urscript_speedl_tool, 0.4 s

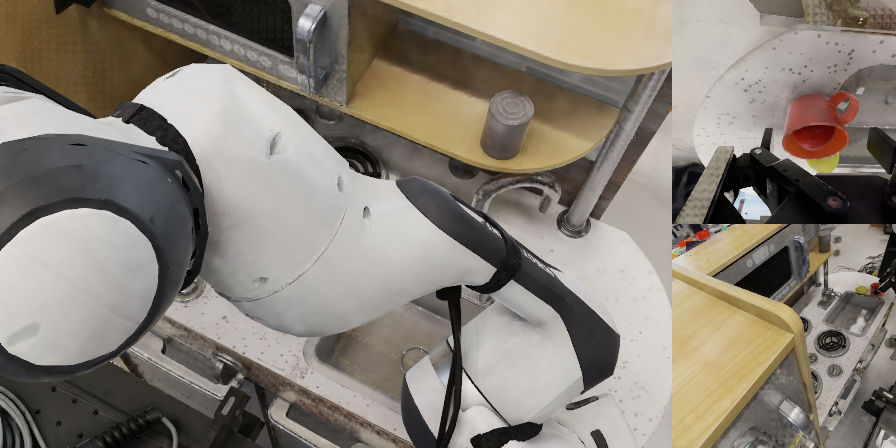R 214 871 239, 18 88 44, -92 0 39, 85. Camera 906, 0 87 49, 100 0 0

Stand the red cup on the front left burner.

speedl(in_tool([0.001, 0.000, -0.001, 0.00, 0.00, 0.00]), a=5)
rq_move(9)
